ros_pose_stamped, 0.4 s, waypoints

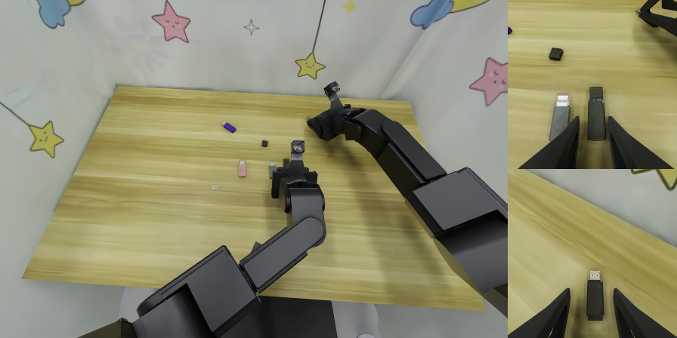R 666 -183 28, 65 41 -64, 53 -85 -1, 43. L 497 -81 20, 75 0 -66, -1 -100 -2, 29. Base. Camera 217 23 547, 48 -3 -88, -3 -100 1
right_pose: {position: {x: 0.6663, y: -0.1828, z: 0.0281}, orientation: {x: -0.870, y: -0.246, z: -0.410, w: 0.121}}
right_gripper: {position: 0.0432}
left_pose: {position: {x: 0.4970, y: -0.0814, z: 0.0203}, orientation: {x: -0.910, y: 0.011, z: -0.414, w: 0.008}}
left_gripper: {position: 0.0294}
base: {forward: 0.0000, left: 0.0000, turn_left: 0.000}

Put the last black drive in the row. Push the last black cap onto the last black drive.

right_pose: {position: {x: 0.6667, y: -0.1828, z: 0.0286}, orientation: {x: -0.869, y: -0.246, z: -0.411, w: 0.123}}
right_gripper: {position: 0.0440}
left_pose: {position: {x: 0.5220, y: -0.0729, z: 0.0442}, orientation: {x: -0.910, y: 0.011, z: -0.414, w: 0.008}}
left_gripper: {position: 0.0304}
